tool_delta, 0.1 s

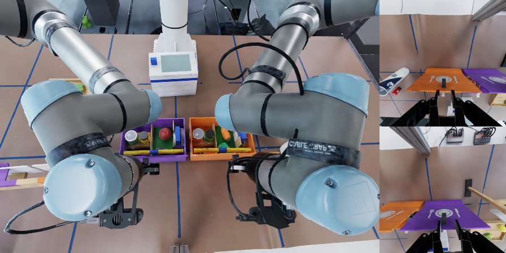R -122 518 112, 0 96 29, -100 1 -5, 40. L 181 493 128, -1 93 38, -100 1 -4, 36. Camera 793, 4 90 43, 100 -5 0

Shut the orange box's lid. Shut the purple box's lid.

R500494505500499500501
